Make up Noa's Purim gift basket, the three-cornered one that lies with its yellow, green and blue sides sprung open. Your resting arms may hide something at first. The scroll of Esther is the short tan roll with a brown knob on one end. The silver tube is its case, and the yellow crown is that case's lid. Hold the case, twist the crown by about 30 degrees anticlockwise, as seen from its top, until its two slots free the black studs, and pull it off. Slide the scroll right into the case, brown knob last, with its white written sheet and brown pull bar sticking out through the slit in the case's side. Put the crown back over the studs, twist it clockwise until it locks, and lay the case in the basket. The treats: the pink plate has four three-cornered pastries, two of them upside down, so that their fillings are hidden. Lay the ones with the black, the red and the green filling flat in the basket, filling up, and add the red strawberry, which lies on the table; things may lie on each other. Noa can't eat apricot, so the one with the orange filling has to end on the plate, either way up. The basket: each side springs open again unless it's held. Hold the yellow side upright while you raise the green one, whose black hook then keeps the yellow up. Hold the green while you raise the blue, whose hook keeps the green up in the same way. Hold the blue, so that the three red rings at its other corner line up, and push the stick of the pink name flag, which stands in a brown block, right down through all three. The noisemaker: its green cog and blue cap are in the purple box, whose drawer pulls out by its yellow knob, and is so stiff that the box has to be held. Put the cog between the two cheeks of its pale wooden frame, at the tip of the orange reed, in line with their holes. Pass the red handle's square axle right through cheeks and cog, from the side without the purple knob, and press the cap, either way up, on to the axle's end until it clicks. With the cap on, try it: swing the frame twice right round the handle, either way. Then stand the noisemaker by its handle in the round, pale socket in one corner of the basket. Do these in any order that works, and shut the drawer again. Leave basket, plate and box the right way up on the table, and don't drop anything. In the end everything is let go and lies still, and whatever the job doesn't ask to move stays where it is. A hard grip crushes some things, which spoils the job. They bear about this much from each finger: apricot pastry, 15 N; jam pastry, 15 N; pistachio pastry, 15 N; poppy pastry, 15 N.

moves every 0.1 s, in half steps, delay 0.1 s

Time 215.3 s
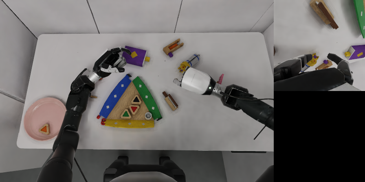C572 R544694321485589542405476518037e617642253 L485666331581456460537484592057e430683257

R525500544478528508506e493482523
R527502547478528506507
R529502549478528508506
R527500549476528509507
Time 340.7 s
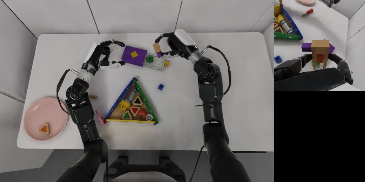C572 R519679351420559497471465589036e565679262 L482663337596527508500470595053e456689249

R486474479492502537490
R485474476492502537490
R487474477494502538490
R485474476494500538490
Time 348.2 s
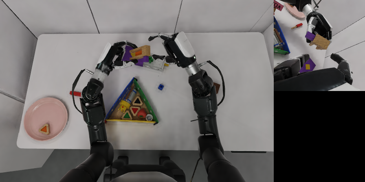C572 R511659340410541516478428566052e563685253 L495666338596527508500470595037e461689247

R496490497525506468500
R496490499521508470500
R498486500521508470500
R498484500521508470500e544478513
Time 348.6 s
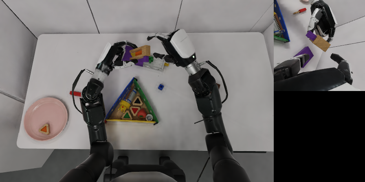C572 R511657341422556528465425556052e570683254 L495666338596527508500470595037e461689247

R498486500521508470500e550474515
R498490498520508465495
R495486495520508465495
R495482495519508469495 L499512514485508501490
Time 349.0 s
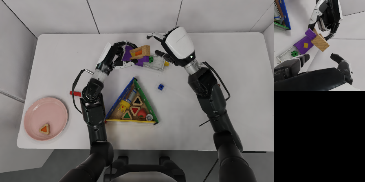C572 R511655341439567542453427549050e576679257 L495666338596527508500470595037e460689248

R496482497516510471500 L497524526473516502490
R498486498514510472500 L495524536470520506490
R495486495514506474500e515482515 L494518540474520507490
R492490498512504480500e511484515 L498516538474520507490
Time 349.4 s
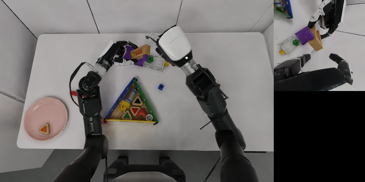C572 R511653341457573553442432545046e578677259 L495672342595529493511487599037e456686255

R489494502511502486500 L501518535474520507490
R489508506507502487500 L502510531478520506490
R489518512502502488500 L500502529480520506490
R491516512502502490500 L501494525484518507490
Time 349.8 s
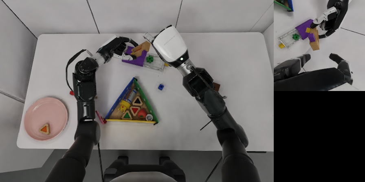C572 R510653342466573559435436542046e579675261 L495677347592529475524506597037e450677266

R493512513504502493500 L501488523487516505490
R494504507 L502482519489514506490
R496502501 L501480516491512506490
L501478513493512503490
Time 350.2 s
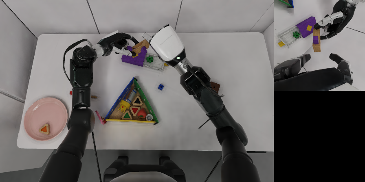C572 R510655344469574560434438542046e578674262 L495677351588529463533518593037e447667275

L502480509496512501490
L503486505498508502490
L504490503
L502494498
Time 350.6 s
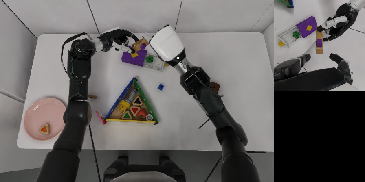C572 R510655344470574560433438542046e578674262 L495675352586528458537522590037e446661280

L502496498
L502496498
hold
hold
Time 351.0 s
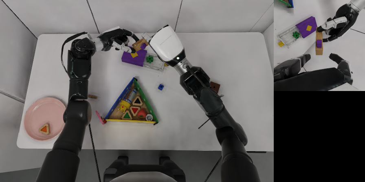C572 R509655344469574560433438542046e578674262 L495674352586528457538522590037e446661280

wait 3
R496516511
R492528521
R491538523496500497500
R492530519
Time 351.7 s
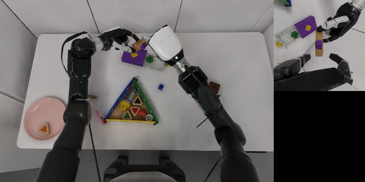C572 R509658346469574561434438542046e577675262 L495674352586529457538521590037e446660280

R492520517
R491514514
R493514513
R494512511
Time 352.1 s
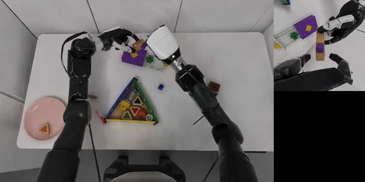C572 R507662349470574560433439542046e575675263 L495674352586529457538521590037e446660280

R494512511
R494510509
R494510507
R497506505502500500460
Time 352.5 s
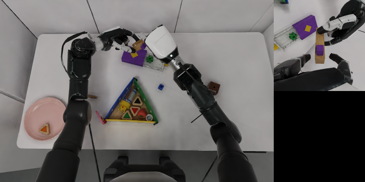C572 R506664351470574560433439542046e573675263 L495674352586529457538521590037e446660280

R499502504500500500460
R500500500500500500484
R500500500500500500484
R500500500500500500484
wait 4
L500500500500500500527
L500500500500500500527
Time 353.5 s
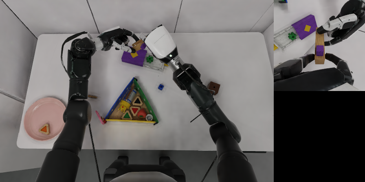C572 R506664352470574561433438542021e573675264 L495674352585529457538521590037e446660280

L500500500500500500519
L500500500500500500506
hold
hold
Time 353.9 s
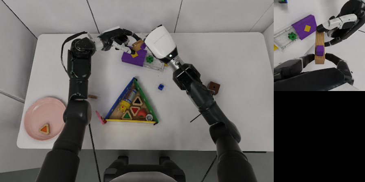C572 R506664352470574560433438542021e574675263 L495674352585529457538521590052e445660280

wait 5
R547498498487508495490 L470486518500500500495
R595496494473518490490 L439472538502500500495
R622480495474522488490 L451486537510498512500
R623472497476522489490 L484504525518500520500
R614476493474518488490 L521524506523506525500
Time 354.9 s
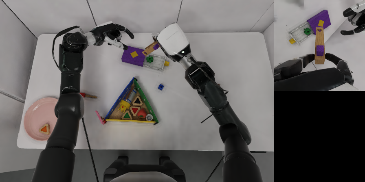C572 R521665350481586548434452558021e582671263 L487672357584535458537519591052e442653284

R611476495474518488490 L535536497523508527500
R617476498474520488490 L538536494523508527500
R619480498474520488490 L536538493523508525500
R607482498477518491490 L536538493523508525494
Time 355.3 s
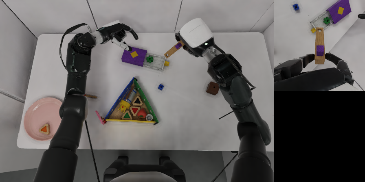C572 R543663348493595530439472574021e593663263 L492678358573556462538512592052e445656283

R595484497479514492490 L536540493523508525494
R574490497482510498490 L539538492523508525500
R561490501485508501490 L539538492523508527500
R539498500490504508490 L539538492523508527500e511518488
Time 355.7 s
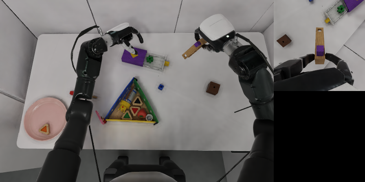C572 R559662346498599516444485582021e601656263 L498685358560575471541504591048e448660280

R523502499493502513490 L539536492523508525500e510516490
R500508498498496518490 L534540493521508527495
R482512498503492523490 L532540494519506525495
R467516499506490528490 L532534494518506522500
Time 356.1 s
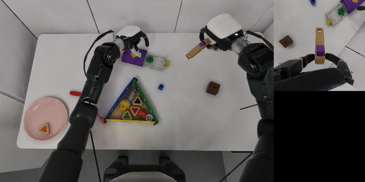C572 R561662346488598513444482581021e602656262 L504691358543588482545497589044e451663278

R455518499508490530490 L530532494516504520500
R453520498508490528490 L524536491511504515500
R455518499509490526490 L521542486506506511500
R461516500507490524490e494518489 L514544491504504509500
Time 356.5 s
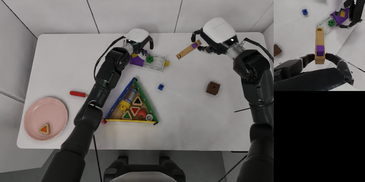C572 R553664346470594518443467575021e599662259 L509697357531595490549493587043e454665277

R464514498505490524490e498510489 L507544495505502507500
R474518499503494515490 L507536497503502505500
R480518500501496513490 L507530497503502505500
R478512499503494513490 L505518497
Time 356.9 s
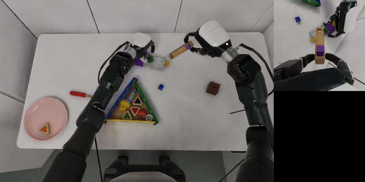C572 R546666347456587521444456570021e598665258 L510703357527596493550492586043e456666276

R478506499505494513490e505498497 L505508495
R486502499502496509490e509494498 L503506496
R498506498 L502504498
L502504498
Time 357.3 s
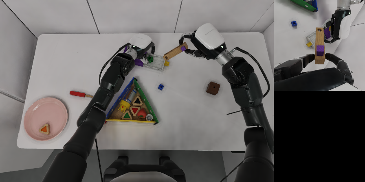C572 R542668346450584521445450567021e597666257 L510705357526596494550492586043e456666275

L502502498
hold
hold
hold
hold
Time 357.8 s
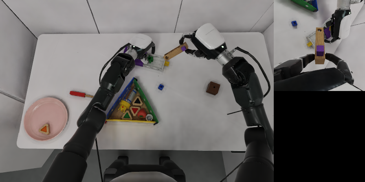C572 R542668346450584521445450567021e597666257 L511705357526596494550492586043e456666275

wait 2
L500510500
L502516500
L502520498
L502518498
L500516500
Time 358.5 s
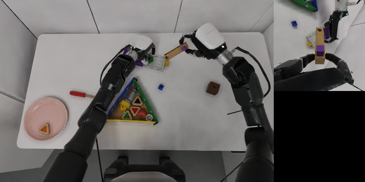C572 R542668346449584521445450567021e597666257 L511708357526596494551492586043e457666275

L500516500
L500514502500502500500
L500508500500502498460
L498504500498500500460
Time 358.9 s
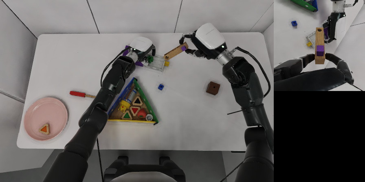C572 R542668346449584521445450567021e597666257 L511710357526596494551491585036e458666275

L500500502500498500475
L500500502500498500475
L500500502498500500475
hold
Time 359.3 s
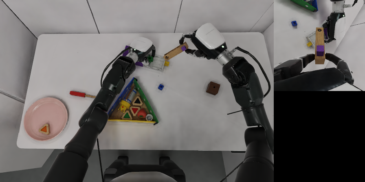C572 R542668346449584521445450567021e597666257 L511711357526596494552491585030e458666275

hold
hold
hold
L497466504502498498490
L496434507507498495490
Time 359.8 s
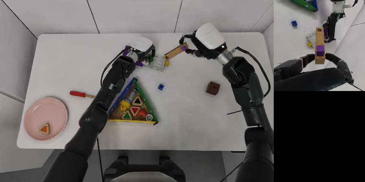C572 R542668346449584521445450567021e598666257 L511710357526596493552492585030e458666276

L478414518504494493490
Re516486499 L452412525496490491490
R455506511487506505490e487492522 L424428519491486492490
R412512522472510508490 L412440512491486494490
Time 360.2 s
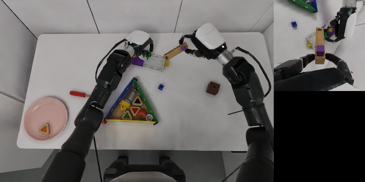C572 R542668347449584520447451569021e597665258 L507698358530595492548492587030e453666276

R375512523466506515490 L402452502496486497490
R366510523468506518490 L396460499502486500490
R376510527468510518490 L391468493504488501490
R380512528468510518490 L391470491504488501490
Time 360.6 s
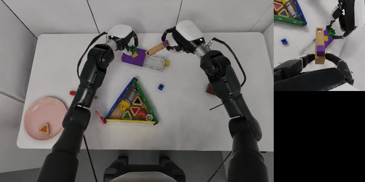C572 R523671352443582506457464583021e584666267 L490688358532594492541494591030e442666276

R380508526468508518490 L391470493504488501490
R383508522468508518490 L397470493504488501490
R395504523472510517490e389490532 L403472494504488503490
R405502525474510515490e393486524 L411474494504490503490
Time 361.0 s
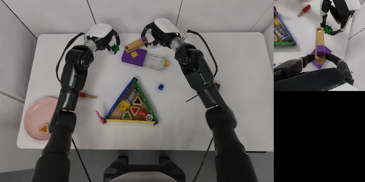C572 R502674357434575493466479592021e565664275 L471683357532595496535492593030e430668272

R413502523476508515490 L424476494504492501490
R424504519479508512490 L430478493505492503490
R437504515482508508490 L440482493504494503490
R444502515484506509490 L448484493
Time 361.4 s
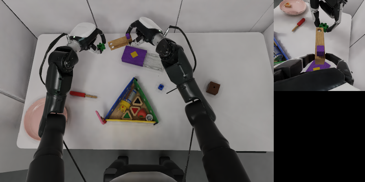C572 R486676361427567485472492596021e548661279 L457678356531595500530490595030e422667270

R452500512488504508490 L456486495502496500490
R461498512491504506490e450478506 L462486496
R478498508495502503490e465490501 L480492496
R485496501 L490496498
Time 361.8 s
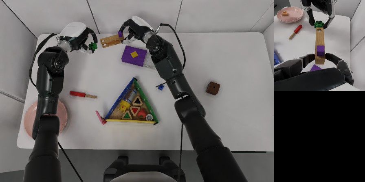C572 R479676363424563482476498597021e540656281 L450676355531595502527490596030e417666269

R496498499 L498498498
hold
hold
hold
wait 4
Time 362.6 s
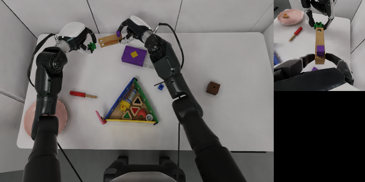C572 R478676363424562481475499597021e538656281 L449676355530595502528489596030e417666268

L509494506500494500490
L520486510500490500490
L521488508500492498490
L520490504
L509498504
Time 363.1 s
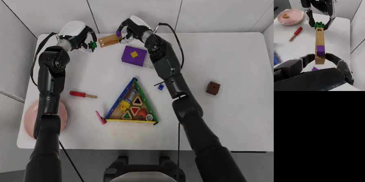C572 R477676363424562481475499597021e538656281 L451674355531595503523489597030e418666269

L504500503
L504498503
L504498503
hold
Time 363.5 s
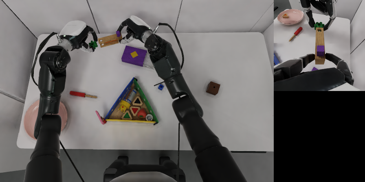C572 R477676363424562481475499597021e538656281 L451674356531595503523489597030e419666269

hold
hold
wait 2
L506502501498500502490
L511502504
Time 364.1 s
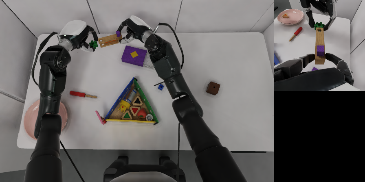C572 R477676363424562481475499597021e538656281 L452674356531595503523489597030e419666270

L518502504
L518500504
L515500505
L513498505
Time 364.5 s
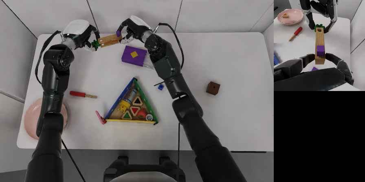C572 R478676363424562482475499597021e538656281 L454675357530595502523490597030e421666271

L508500502e518506504
Le514506501
hold
hold
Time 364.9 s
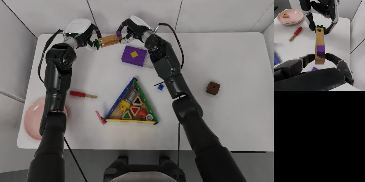C572 R478676363424562482475499597021e538656281 L456674357530595503522490597030e423666272

hold
hold
L508500502
L514498503
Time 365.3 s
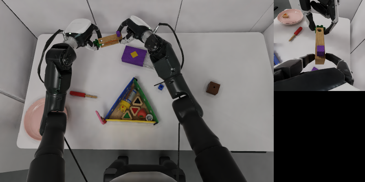C572 R478676363424562482475499597021e538656281 L456674357530595503523490597030e424666272

L518498504
L514498503
L511498504
L513500505
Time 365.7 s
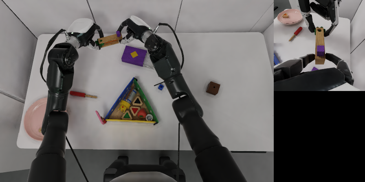C572 R478676363424562482475499597021e538656281 L458674358530595502523490597030e425666272

L517498506e525504505
L513498505e523504505
L512498501
L504498501
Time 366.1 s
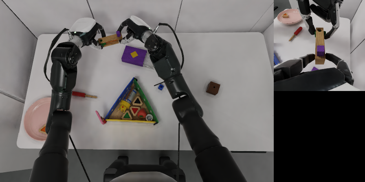C572 R478676363424562482475499597021e538656281 L460674358530595502523490597030e428667273

hold
hold
L505500497
L508502491
L508502491
